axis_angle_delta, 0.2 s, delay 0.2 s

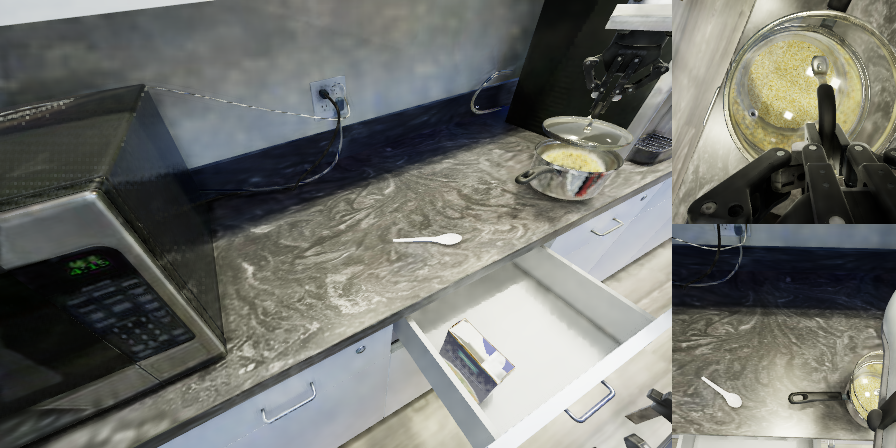R 615 -318 216, 3 3 -100, 92 39 4, 13. Camera 327 460 464, 69 -29 -66, -46 -88 -9

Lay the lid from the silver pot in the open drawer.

position: -0.2 -1.2 0.8; rotation: -0.77 0.64 0.01 2.7; gripper: 0.0
